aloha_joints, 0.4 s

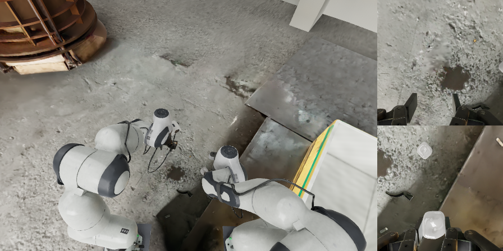R joints 16 -26 15 -171 15 144 22, 276 -156 257, -1 3 -100, -10 -99 -3, 34. L joints -8 7 -13 -136 2 142 -13, 471 125 254, 0 -1 -100, -17 -99 1, 55. Camera -111 -2 1353, 57 0 -82, 2 -100 2
[-0.138, 0.118, -0.235, -2.379, 0.031, 2.485, -0.225, 0.63, 0.272, -0.456, 0.257, -2.986, 0.258, 2.520, 0.389, 0.38]

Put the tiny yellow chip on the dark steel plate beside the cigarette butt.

[-0.214, 0.364, -0.224, -2.210, 0.139, 2.545, -0.341, 0.56, 0.104, -0.581, 0.172, -2.921, 0.142, 2.330, 0.355, 0.00]
